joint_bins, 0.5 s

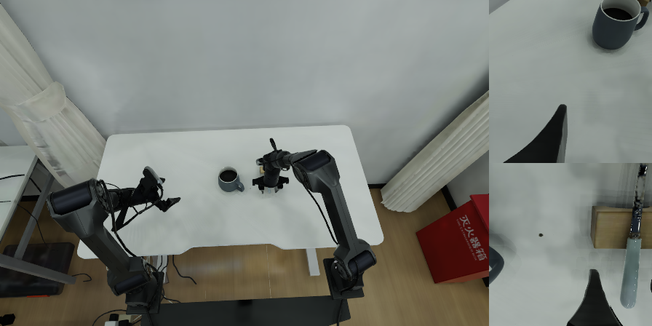R joints 24 139 -81 3 38 23, 358 -124 38, -4 2 -100, 1 -100 -2, 49. L joints 23 106 -34 92 -47 -27, 317 258 166, 45 -60 -66, -80 -60 1, 99. Camera -144 -4 1079, 52 -2 -85, -6 -100 -1

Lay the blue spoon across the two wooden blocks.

125 98 116 126 170 128 127 128 128 128 128 128 128 255
